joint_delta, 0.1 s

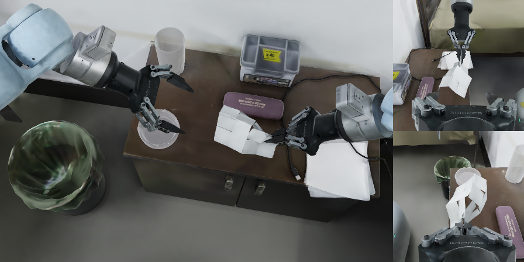R joints 45 43 -100 93 64 -4 -40, 468 -71 571, 0 67 -74, 100 -1 -1, 3. L joints -10 -30 43 -93 -45 16 61, 465 95 648, 1 -79 -61, -100 -1 -1, 88. Camera 114 11 1384, 39 7 -92, 19 -98 0

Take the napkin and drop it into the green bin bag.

R500500500500500500500497 L501456507529509504485500
